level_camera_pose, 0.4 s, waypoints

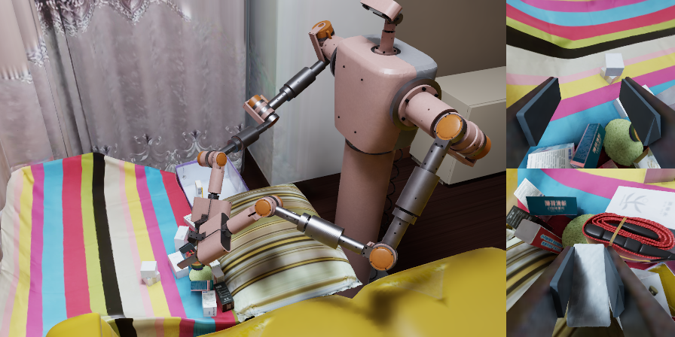R -156 1052 1088, -16 75 -65, -79 29 54, 23. L -200 966 960, -79 61 -3, -3 0 100, 53. Camera 1122, 0 56 83, 100 0 0
R461763522484575435421529554023 L450741490421561497497500600053

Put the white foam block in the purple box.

R463758523483574435421529554018 L450741490421562497496500600054
